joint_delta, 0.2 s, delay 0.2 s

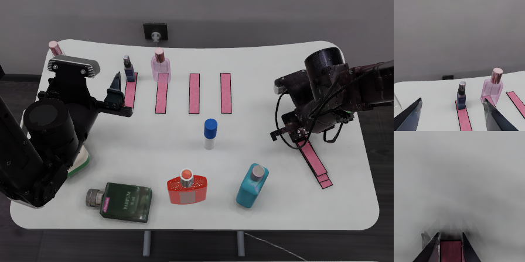R joints 13 112 51 -14 -2 -11, 343 -224 15, 23 10 -97, 39 -92 0, 23. L joints -22 117 23 87 -10 -1, 398 171 136, 96 -21 -17, -21 -98 1, 65. Camera -5 -5 691, 45 -1 -89, 0 -100 1

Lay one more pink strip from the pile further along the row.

R537486588414534568494 L500500500500500500501
